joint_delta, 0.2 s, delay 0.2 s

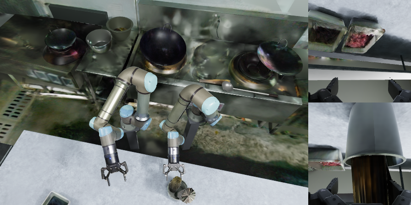R joints -151 -64 126 -209 -43 -25, -569 29 189, -92 12 -38, -13 -99 1, 88. L joints 232 -102 124 -167 -50 -21, -581 373 399, -88 -13 -46, 11 -99 7, 87. Camera -848 204 1561, 56 -8 -83, -14 -99 0

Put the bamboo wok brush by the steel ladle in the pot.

R412292581689569417500 L500500500500500500501
